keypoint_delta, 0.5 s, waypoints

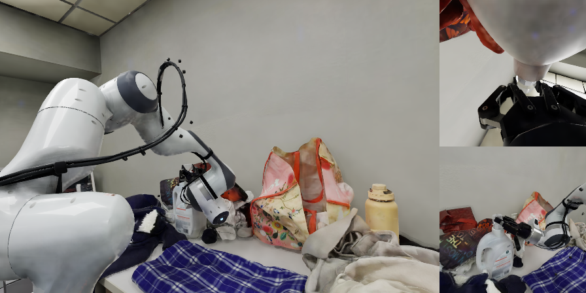R -157 111 1009, -43 -45 78, -87 0 -48, 45. Camera 432, 0 2 100, 100 5 0

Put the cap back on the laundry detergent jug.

R500522498466500481536499520
